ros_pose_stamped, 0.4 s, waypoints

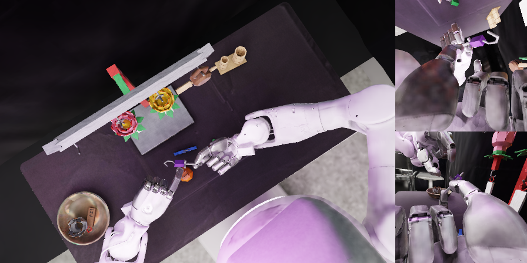R 356 44 181, 14 86 49, 46 -49 74, 10, tips -46 -84 191, -44 -103 192, -27 -77 97, -7 -80 91, 11 -88 81. L 361 109 220, 29 -69 -66, 45 -51 73, 34, tips -50 74 194, -49 117 195, -27 77 97, -6 80 92, 12 87 83. Camera 379 24 1045, 6 -5 -100, -58 -81 0
right_pose: {position: {x: 0.3561, y: 0.0438, z: 0.1811}, orientation: {x: -0.178, y: -0.473, z: -0.846, w: 0.170}}
right_gripper: {position: 0.0105}
right_thumb: {thumb_x: -0.0455, thumb_y: -0.0841, thumb_z: 0.1915}
right_index: {index_x: -0.0439, index_y: -0.1026, index_z: 0.1924}
right_middle: {middle_x: -0.0270, middle_y: -0.0772, middle_z: 0.0966}
right_ring: {ring_x: -0.0067, ring_y: -0.0799, ring_z: 0.0908}
right_little: {little_x: 0.0111, little_y: -0.0878, little_z: 0.0809}
left_pose: {position: {x: 0.3613, y: 0.1093, z: 0.2197}, orientation: {x: 0.867, y: 0.279, z: 0.035, w: 0.411}}
left_gripper: {position: 0.0342}
left_thumb: {thumb_x: -0.0500, thumb_y: 0.0737, thumb_z: 0.1941}
left_index: {index_x: -0.0493, index_y: 0.1175, index_z: 0.1948}
left_middle: {middle_x: -0.0272, middle_y: 0.0771, middle_z: 0.0971}
left_ring: {ring_x: -0.0064, ring_y: 0.0803, ring_z: 0.0923}
left_little: {little_x: 0.0120, little_y: 0.0874, little_z: 0.0832}

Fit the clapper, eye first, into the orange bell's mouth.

right_pose: {position: {x: 0.3546, y: 0.0477, z: 0.1809}, orientation: {x: -0.187, y: -0.460, z: -0.849, w: 0.179}}
right_gripper: {position: 0.0000}
right_thumb: {thumb_x: -0.0457, thumb_y: -0.0838, thumb_z: 0.1917}
right_middle: {middle_x: -0.0271, middle_y: -0.0773, middle_z: 0.0965}
right_ring: {ring_x: -0.0066, ring_y: -0.0798, ring_z: 0.0909}
left_pose: {position: {x: 0.3612, y: 0.1092, z: 0.2198}, orientation: {x: 0.867, y: 0.278, z: 0.036, w: 0.411}}
left_gripper: {position: 0.0332}
left_thumb: {thumb_x: -0.0500, thumb_y: 0.0736, thumb_z: 0.1942}
left_index: {index_x: -0.0496, index_y: 0.1183, index_z: 0.1950}
left_ring: {ring_x: -0.0065, ring_y: 0.0803, ring_z: 0.0922}
